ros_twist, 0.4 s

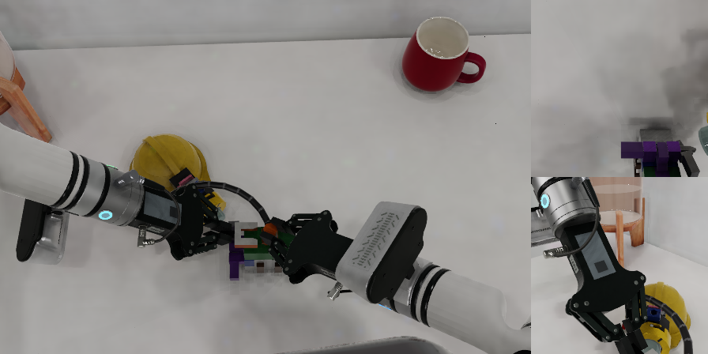R 337 -21 109, 57 64 -51, 75 -67 -1, 15. L 349 45 95, -8 -69 -72, 99 -11 -1, 10. Camera 98 21 775, 43 -5 -90, -12 -99 0

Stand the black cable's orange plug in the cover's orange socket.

right_twist: {linear: {x: 0.000, y: 0.000, z: 0.000}, angular: {x: 0.00, y: 0.00, z: 0.00}}
right_gripper: {position: 0.000}
left_twist: {linear: {x: -0.003, y: -0.004, z: -0.001}, angular: {x: 0.00, y: 0.00, z: 0.02}}
left_gripper: {position: 0.000}
